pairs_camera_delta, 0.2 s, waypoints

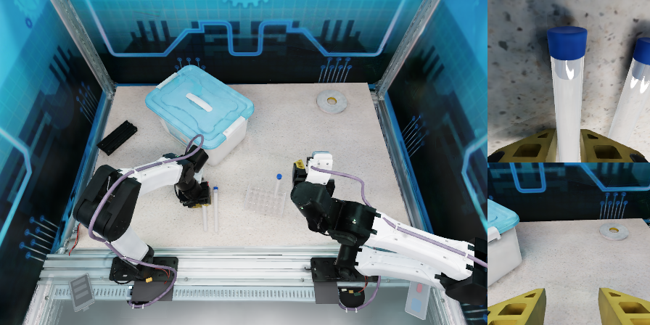R 173 4 787, 1 -71 70, 100 0 -1, 34. L -137 141 999, 25 56 79, 96 -22 -15, 13. Camera 953, 0 -50 -87

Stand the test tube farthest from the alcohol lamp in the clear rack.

R: position x=+0 y=+0 z=+0 grip=+1 | L: position x=-3 y=-19 z=-38 rotation rx=+0.0 ry=-0.6 rz=-0.1 grip=-13
